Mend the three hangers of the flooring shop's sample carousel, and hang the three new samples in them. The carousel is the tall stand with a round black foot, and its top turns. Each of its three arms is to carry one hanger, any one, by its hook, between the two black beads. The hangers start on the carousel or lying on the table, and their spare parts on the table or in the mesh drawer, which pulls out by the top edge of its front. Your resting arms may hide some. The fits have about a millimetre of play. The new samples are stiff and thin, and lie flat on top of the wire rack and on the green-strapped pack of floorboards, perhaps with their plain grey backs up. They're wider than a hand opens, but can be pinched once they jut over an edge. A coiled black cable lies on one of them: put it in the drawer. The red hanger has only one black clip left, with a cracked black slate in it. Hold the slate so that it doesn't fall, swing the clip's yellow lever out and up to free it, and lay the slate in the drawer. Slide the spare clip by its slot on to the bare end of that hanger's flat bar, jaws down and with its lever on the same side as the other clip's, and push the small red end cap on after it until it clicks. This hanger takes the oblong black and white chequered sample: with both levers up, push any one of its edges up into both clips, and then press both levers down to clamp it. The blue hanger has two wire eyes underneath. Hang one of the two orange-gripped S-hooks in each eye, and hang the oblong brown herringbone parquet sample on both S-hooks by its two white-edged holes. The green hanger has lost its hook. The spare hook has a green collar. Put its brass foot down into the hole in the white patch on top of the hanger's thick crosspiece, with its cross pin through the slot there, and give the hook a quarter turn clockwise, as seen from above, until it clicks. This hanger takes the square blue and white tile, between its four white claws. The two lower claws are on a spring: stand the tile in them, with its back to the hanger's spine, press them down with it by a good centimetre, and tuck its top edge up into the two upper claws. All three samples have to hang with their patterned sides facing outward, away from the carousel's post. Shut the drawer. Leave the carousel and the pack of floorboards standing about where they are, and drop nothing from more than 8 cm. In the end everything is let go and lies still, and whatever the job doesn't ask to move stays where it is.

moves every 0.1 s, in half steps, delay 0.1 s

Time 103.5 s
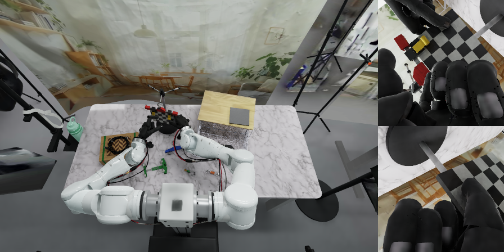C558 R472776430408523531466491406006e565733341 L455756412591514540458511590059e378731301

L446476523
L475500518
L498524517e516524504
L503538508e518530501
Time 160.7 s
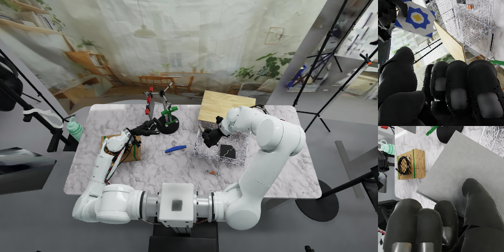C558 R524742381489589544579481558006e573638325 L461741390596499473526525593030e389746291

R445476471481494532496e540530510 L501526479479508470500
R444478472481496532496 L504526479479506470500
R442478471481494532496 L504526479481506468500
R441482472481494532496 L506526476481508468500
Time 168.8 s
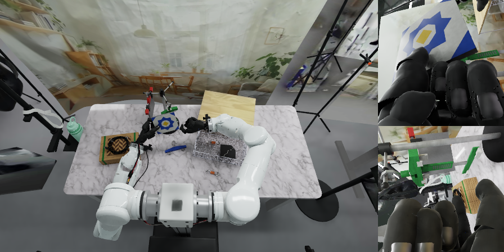C558 R496765416448575541585542531029e577695350 L458737400588460526482521596006e411758276

L497528541516474521498
L504534539519478521498
L518548533521482522498
L529558530522482520498
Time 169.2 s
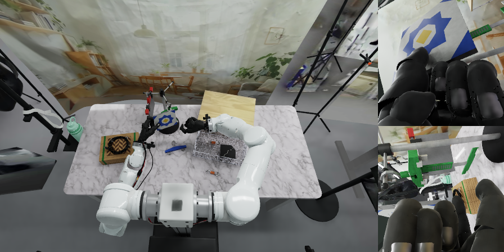C558 R496765416448575541585542531029e577695350 L459744408589470536463502593006e416761281

L539562520522490518498
L543558513520496513498
L536550512517498511498
L520528508509500505498
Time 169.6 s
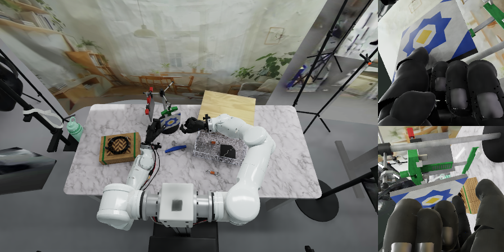C558 R496765416448575541585542531029e577695350 L466755411590474536459484590006e422763287

L510522512507500504498
L510522515509500505498
L512526517506502505498
L506514511
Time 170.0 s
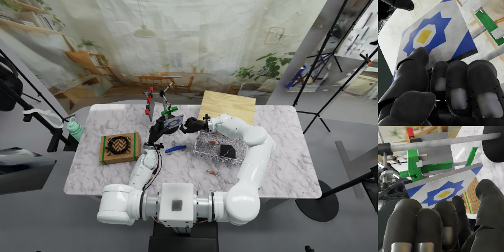C558 R496765416448575541585542531029e577695350 L469760413591475534461478589006e425763292

L498508514
L495504514
L493502516
L492502514499500499498
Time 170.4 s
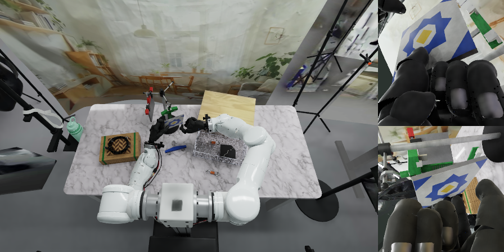C558 R496765416448575541585542531029e577695350 L468761415591476533461478589006e425763296

L492502514
L492502514
L493500510
L496500504
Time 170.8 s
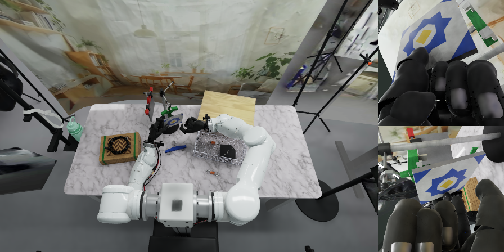C558 R496765416448575541585542531029e577695350 L467762418591476534461479590006e425762298

hold
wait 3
L495500509498498496498
L491500516497498492498
L491500519497500489498
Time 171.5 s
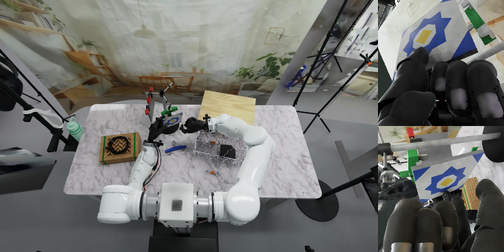C558 R496765416448575541585542531029e577695350 L466762419590473535460481590006e425762299

L489500520498500490498
L491502522
L491502522
L496506513
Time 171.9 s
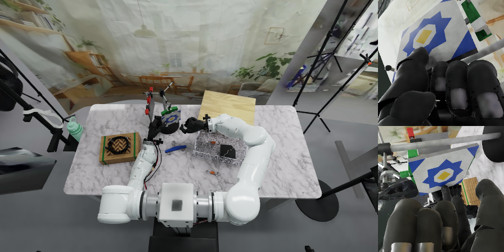C558 R496765416448575541585542531029e577695350 L464762423589470535459483590006e427762302

L499512504
L501516499
L503516500
L503516500
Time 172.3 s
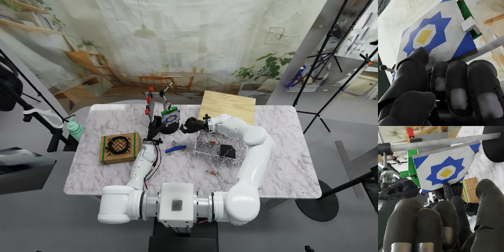C558 R496765416448575541585542531029e577695350 L463765423589470535459483590006e427761305

L501516501
L501518501
L503518503497500500498
L502512504491500497498
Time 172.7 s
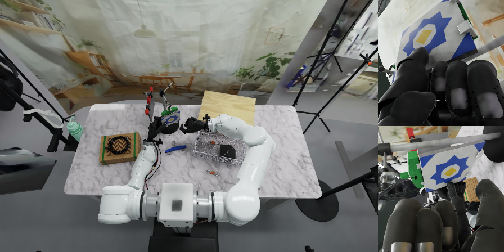C558 R496765416448575541585542531029e577695350 L463767424589469535459483590006e427761306

L500506506486500495498e488500492
L499506504486500495498e485502489
L500506503487502496498
L499506504486502495498
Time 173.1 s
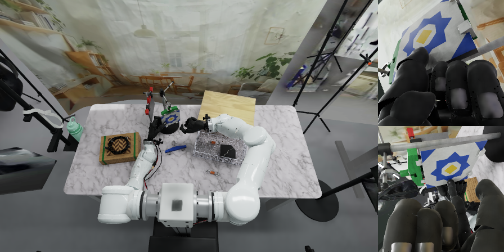C558 R496765416448575541585542531029e577695350 L463768426587469538458494591006e426761304

L497504506486500495498
L497500503491500497498
L499496499
L500496497
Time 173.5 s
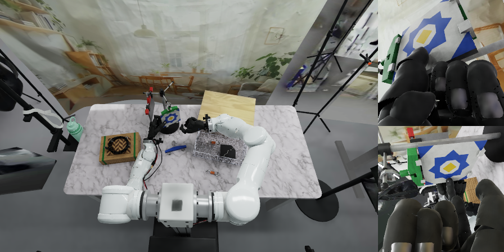C558 R496765416448575541585542531029e577695350 L462767427586468539458500591006e426761303

L500496497
hold
hold
hold
